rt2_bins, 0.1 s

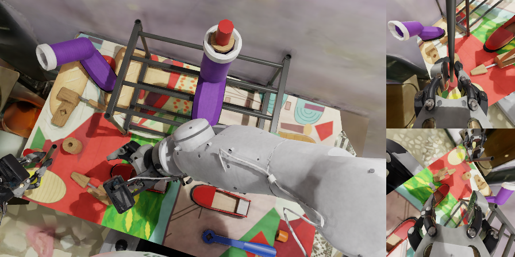R 238 177 210, -33 68 -66, 65 67 37, 82. L 207 401 122, 83 -35 -43, -50 -82 -29, 10. Camera 221 -5 960, 21 7 -98, 30 -95 0

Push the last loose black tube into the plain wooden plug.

0 128 128 128 128 128 128 83 132 127 130 119 120 136 255
